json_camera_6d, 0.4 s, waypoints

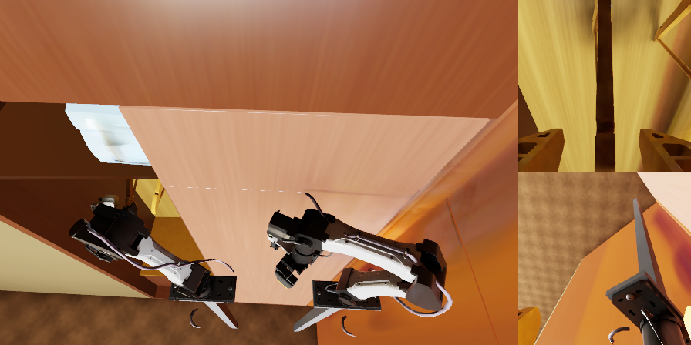R 112 276 820, -5 66 75, 67 -54 51, 94. L -485 100 1006, 7 -74 67, 100 5 -5, 49. Camera 985, 0 -54 -84
{"right": {"position": [0.112, 0.276, 0.820], "rotation": [-0.741, -0.527, 0.416, 0.670, -0.538, 0.511], "gripper": 0.094}, "left": {"position": [-0.485, 0.100, 1.006], "rotation": [-0.001, -0.671, -0.742, 0.998, 0.050, -0.046], "gripper": 0.049}}

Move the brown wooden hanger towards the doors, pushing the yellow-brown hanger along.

{"right": {"position": [0.112, 0.276, 0.820], "rotation": [-0.740, -0.528, 0.416, 0.671, -0.538, 0.510], "gripper": 0.094}, "left": {"position": [-0.483, 0.099, 1.053], "rotation": [0.004, -0.700, -0.714, 0.997, 0.058, -0.052], "gripper": 0.045}}
